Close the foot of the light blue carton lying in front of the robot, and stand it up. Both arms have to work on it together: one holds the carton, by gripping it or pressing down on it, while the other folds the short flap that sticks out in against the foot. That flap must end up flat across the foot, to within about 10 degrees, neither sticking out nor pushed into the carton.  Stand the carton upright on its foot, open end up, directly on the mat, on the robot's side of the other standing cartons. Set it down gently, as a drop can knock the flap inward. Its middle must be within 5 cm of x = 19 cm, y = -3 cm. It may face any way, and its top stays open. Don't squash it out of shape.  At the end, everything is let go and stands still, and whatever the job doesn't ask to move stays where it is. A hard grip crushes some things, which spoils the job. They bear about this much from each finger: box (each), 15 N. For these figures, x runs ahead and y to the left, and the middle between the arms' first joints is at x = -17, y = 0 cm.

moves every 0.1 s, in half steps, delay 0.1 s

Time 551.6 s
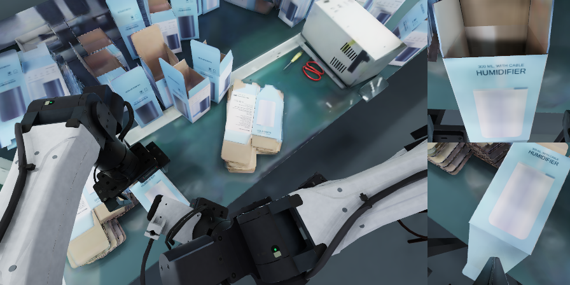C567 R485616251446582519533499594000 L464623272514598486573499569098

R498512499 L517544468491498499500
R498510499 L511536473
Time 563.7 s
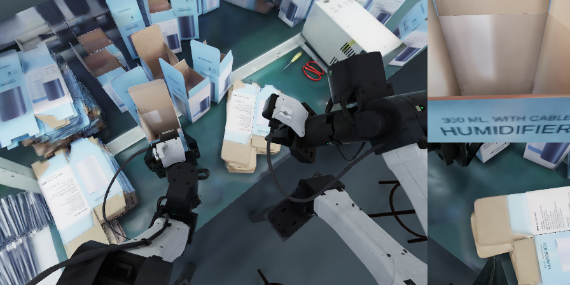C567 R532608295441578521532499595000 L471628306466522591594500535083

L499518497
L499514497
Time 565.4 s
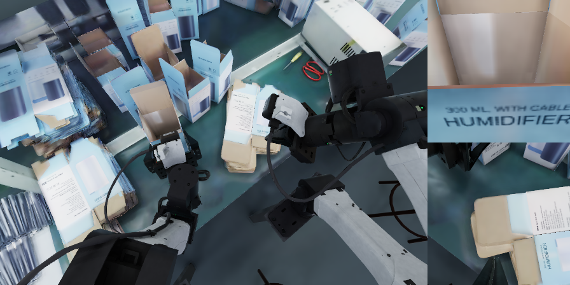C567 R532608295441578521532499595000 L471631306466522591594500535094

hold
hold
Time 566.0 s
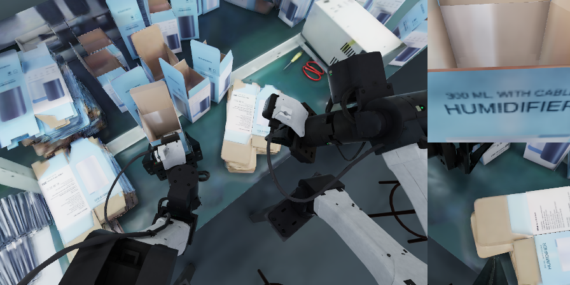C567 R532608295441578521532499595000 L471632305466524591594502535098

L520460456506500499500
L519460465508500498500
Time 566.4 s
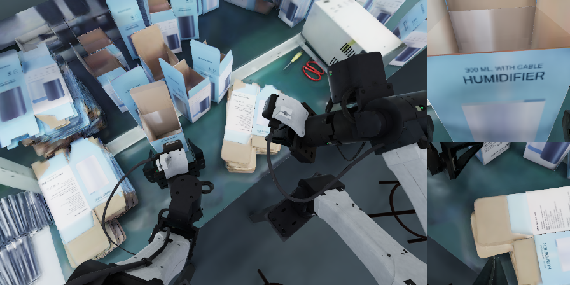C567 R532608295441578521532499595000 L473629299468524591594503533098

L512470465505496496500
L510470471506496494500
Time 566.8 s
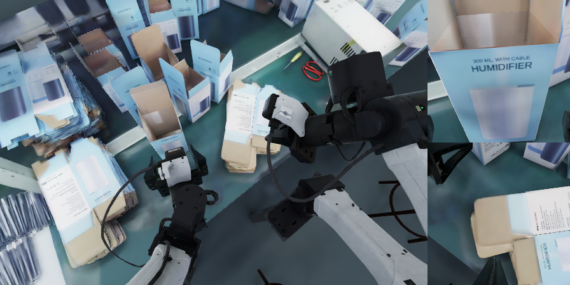C567 R532608295441578521532499595000 L475627294468524591594503533098

L503480481505496496500
L503480481505496496500
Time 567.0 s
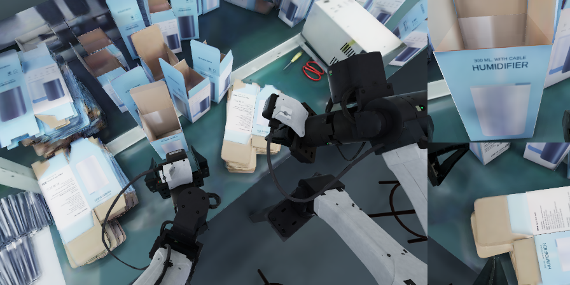C567 R532608295441578521532499595000 L476626293467524591594503533098

L505478482506496494500
L507482483505496496500
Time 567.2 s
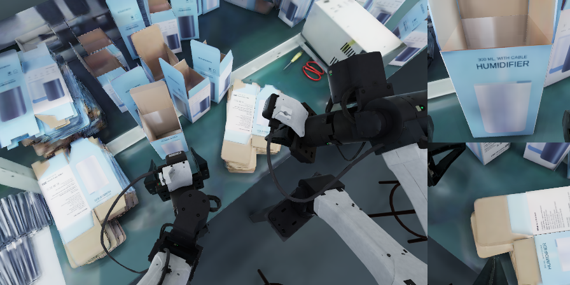C567 R532608295441578521532499595000 L476625292467524591594503533098

L505484489505496496500
L503486492505496496500
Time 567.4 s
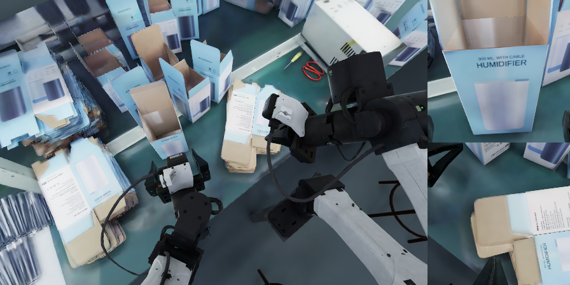C567 R532608295441578521532499595000 L476625291467524591594503533098

L501488496505498496500
L501486496506498494500
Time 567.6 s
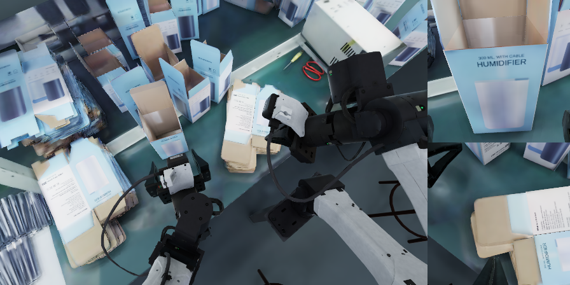C567 R532608295441578521532499595000 L476625290467524591594504534098

L502488497506498494500
L502486497506498494500
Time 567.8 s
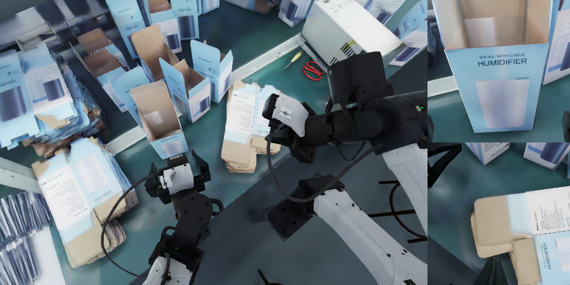C567 R532608295441578521532499595000 L476625290466524591594503534098

L502490497505498496500
L501494498
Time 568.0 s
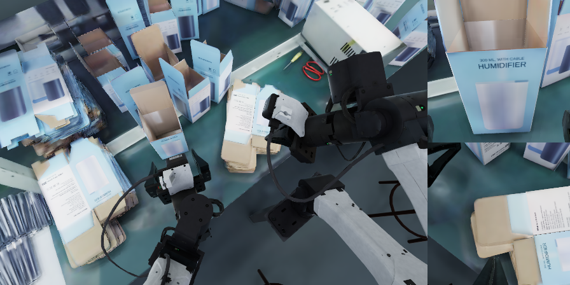C567 R532608295441578521532499595000 L477624290467523591594502534098

hold
hold
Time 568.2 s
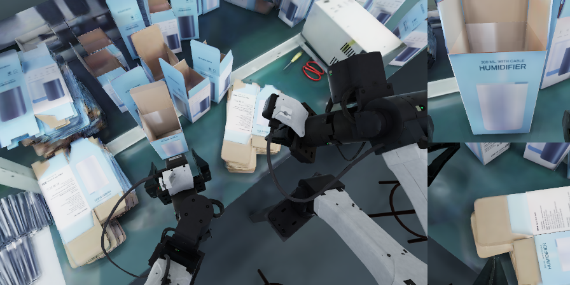C567 R532608295441578521532499595000 L477623290466523591594501535098

hold
hold
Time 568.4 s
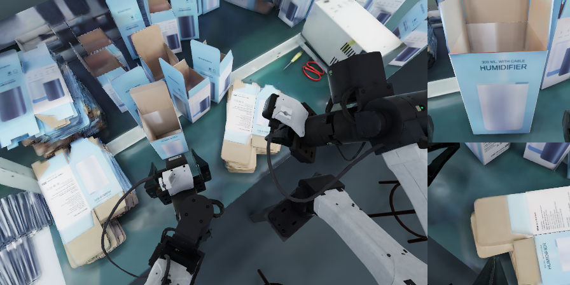C567 R532608295441578521532499595000 L477623290466523591594501535098

hold
hold
hold
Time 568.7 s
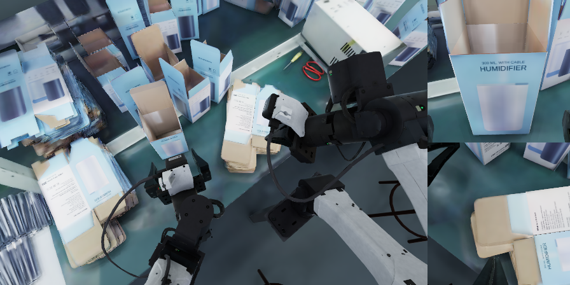C567 R532608295441578521532499595000 L477623290466523591594500535098

hold
hold
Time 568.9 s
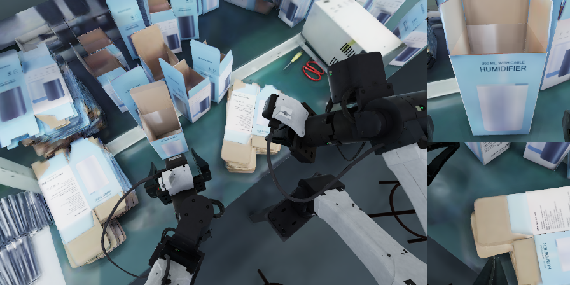C567 R532608295441578521532499595000 L477623290466522591594500535098

hold
hold
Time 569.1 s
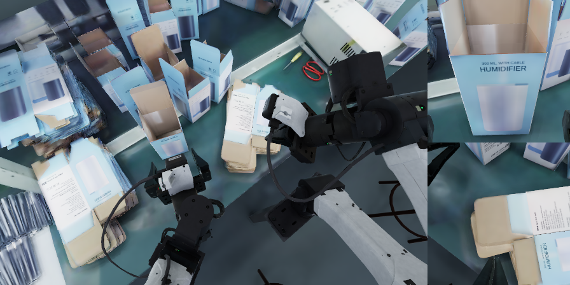C567 R532608295441578521532499595000 L477623290466522591594500535098

hold
hold
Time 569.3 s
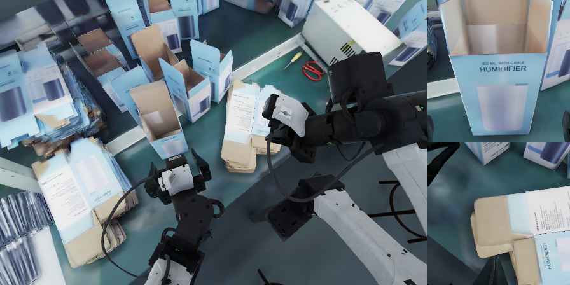C567 R532608295441578521532499595000 L477623290466522591594500535098

done
